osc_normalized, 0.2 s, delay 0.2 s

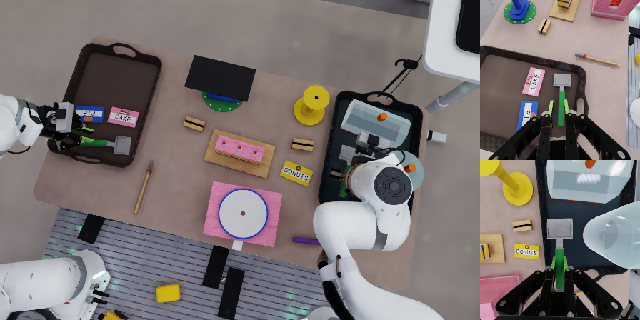R 454 -337 111, 21 -2 -98, -6 -100 1, 19. L 416 445 88, 11 -49 -86, -96 -27 3, 25. Camera 232 -73 1048, 21 5 -98, 22 -98 0

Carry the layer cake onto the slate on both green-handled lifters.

[0.000, 0.000, 0.000, 0.000, 0.000, 0.000, 1.00, -0.022, 0.040, -0.005, 0.031, 0.002, -0.032, 0.43]
